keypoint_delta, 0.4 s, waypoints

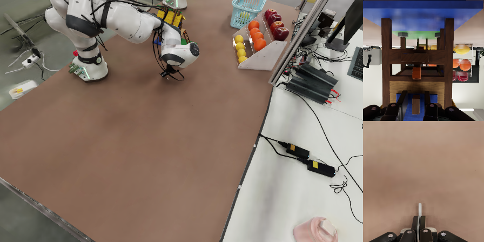R -56 847 949, -44 81 38, 65 0 76, 4. L -109 739 1364, 91 8 -41, 42 0 91, 27. Camera 862, 5 82 58, 100 -6 0

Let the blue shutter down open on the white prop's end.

R500500500503500503497500497 L500501500501504506497504497
